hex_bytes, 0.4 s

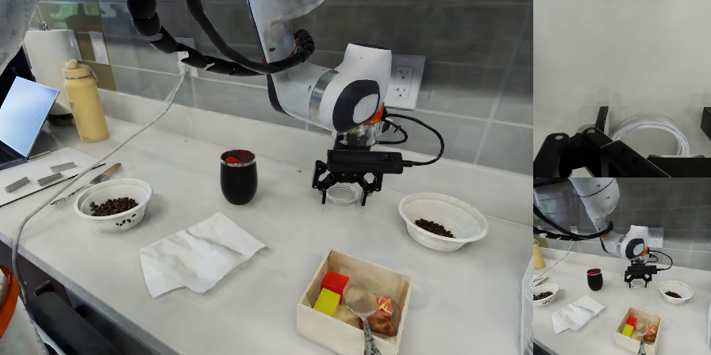R 175 414 632, 0 99 10, -100 -1 8, 85. Camera 427, 0 48 88, 100 0 0

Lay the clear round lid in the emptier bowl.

6D980780E8047FA7FF0B4
